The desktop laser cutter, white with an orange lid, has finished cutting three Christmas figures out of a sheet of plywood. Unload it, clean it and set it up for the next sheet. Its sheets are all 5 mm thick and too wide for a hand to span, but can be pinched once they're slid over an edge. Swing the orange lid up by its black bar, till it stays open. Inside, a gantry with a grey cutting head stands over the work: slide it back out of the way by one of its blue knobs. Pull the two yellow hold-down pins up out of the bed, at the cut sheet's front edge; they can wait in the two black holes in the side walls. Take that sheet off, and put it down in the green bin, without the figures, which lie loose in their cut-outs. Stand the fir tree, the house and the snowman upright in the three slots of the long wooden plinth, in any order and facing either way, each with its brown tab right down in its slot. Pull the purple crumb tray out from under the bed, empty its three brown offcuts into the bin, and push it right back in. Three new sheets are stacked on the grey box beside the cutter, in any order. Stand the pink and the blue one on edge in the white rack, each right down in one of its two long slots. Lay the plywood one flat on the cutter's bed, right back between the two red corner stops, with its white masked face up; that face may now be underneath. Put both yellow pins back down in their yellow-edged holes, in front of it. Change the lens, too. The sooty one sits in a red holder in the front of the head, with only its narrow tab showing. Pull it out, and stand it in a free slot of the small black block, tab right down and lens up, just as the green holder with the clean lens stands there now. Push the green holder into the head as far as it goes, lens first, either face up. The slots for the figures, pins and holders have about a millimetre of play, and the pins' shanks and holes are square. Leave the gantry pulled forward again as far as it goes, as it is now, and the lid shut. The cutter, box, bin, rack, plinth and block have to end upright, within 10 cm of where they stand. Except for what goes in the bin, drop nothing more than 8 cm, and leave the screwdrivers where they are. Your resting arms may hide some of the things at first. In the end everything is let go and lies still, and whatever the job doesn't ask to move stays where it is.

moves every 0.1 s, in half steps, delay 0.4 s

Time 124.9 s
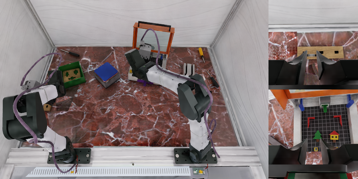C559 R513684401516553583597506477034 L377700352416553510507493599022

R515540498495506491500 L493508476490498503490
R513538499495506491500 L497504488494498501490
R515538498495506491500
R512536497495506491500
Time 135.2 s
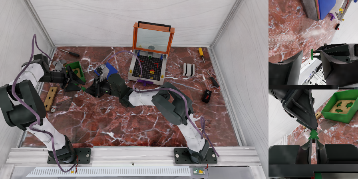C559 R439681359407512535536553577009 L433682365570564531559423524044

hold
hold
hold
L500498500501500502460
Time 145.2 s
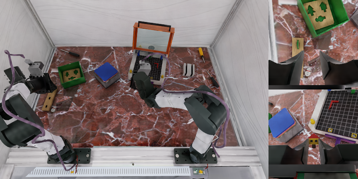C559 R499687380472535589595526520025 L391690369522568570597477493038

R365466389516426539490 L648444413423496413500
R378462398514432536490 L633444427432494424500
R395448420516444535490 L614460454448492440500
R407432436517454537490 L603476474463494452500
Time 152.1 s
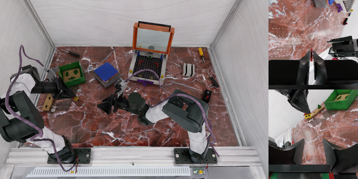C559 R459683342407503538534551579050 L423684353564567539570429508004

R500490500 L343522545540494588497
R500496500 L361512540535492579497
L392518533526494561497
L417526525521494548497
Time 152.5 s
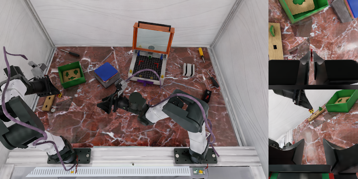C559 R459681342407500537532550580050 L399688360534572560593463491004

L445538514511494531497
L464550505504494519497
L469538502501494513497
L472524503501496513497
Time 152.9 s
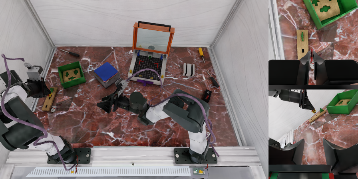C559 R459679342407498537531550581050 L385693364514570570599491489004

L470508504502496515497
L470504504502496515497
L472506503502494515497
L472506503501494513497
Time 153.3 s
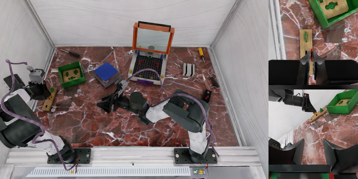C559 R459679342407498537531550581050 L383699364511569571599495489004

L475506501502496511497
L484506500500496507497
L492504498
hold
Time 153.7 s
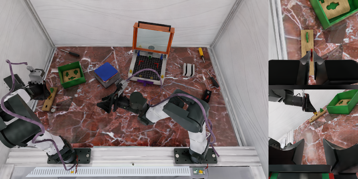C559 R459679342407498537531550581050 L382699364509569572599498489004

hold
L504500500
L505500501
L505500501
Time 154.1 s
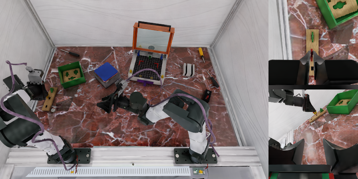C559 R459679342407498537531550581050 L379700364505569572600502492004

L505500501
hold
hold
L504500502
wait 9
L504500502
L504500502
hold
hold
hold
hold
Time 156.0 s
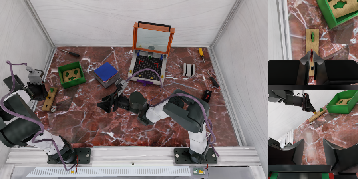C559 R459680342407499537531550581050 L379700364505569572600502492004

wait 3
L501506497499502498497
L501514497
L502520496495502496497
L501522495495502496497
L501520495495502496497
L501518495495502496497
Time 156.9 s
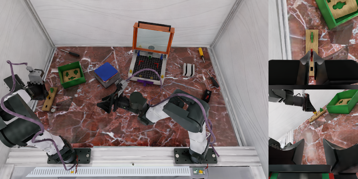C559 R459680342407499537531550581050 L379700365505569572600502492004

L501514495
L501508495
L502504496
L502504496
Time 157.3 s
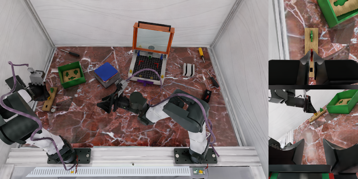C559 R459680342407499537531550581050 L380703364506571571600500492004

L502504496
L502504496
L502504496
L502504496
L502504496
L502504496
L503504498
L503504498
L505502497
L503504498499500498536
L503504498499500498536
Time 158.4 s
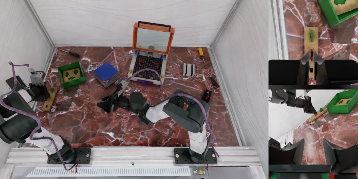C559 R459680342407499537531550581050 L380704364507571570600499492004

L503502498499500498530
L498490504
L493468509509500507500
L493452511513500511500
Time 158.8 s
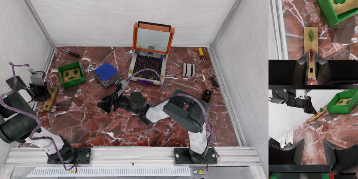C559 R459680342407499537531550581050 L380705364508572569600498491023

L489428513518500515500
L487410517525500518500
L488416514523500519500
L489428513521500516500
